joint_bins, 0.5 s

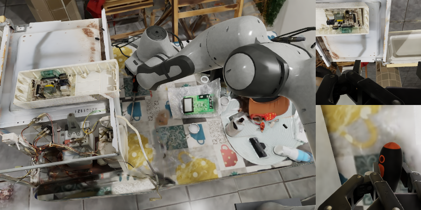R joints 10 76 22 -74 -30 158 -134, 652 21 28, 14 22 -96, -11 -96 -24, 37. L joints 3 -62 8 -161 2 127 6, 352 402 582, 49 -2 -87, 0 100 -2, 89. Camera 65 10 904, 45 -8 -89, -9 -100 4

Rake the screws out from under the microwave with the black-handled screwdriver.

115 131 140 125 119 127 86 0 128 128 128 128 128 128 128 255
